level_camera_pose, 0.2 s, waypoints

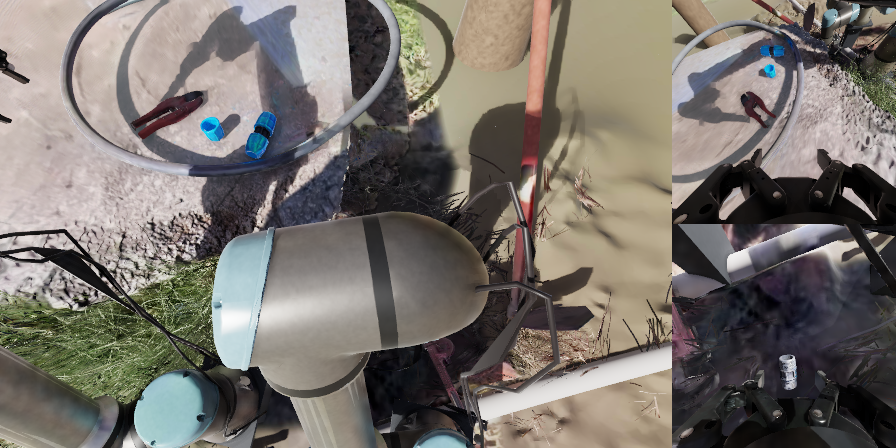R -79 973 155, -1 99 -13, -100 0 8, 83. L -698 472 519, 34 94 8, -17 14 -97, 88. Camera 1033, -10 90 41, 99 11 0
R480743289499599487400500508083 L326618380534594508483514403088

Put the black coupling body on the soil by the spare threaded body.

R480742289499599487400500508088
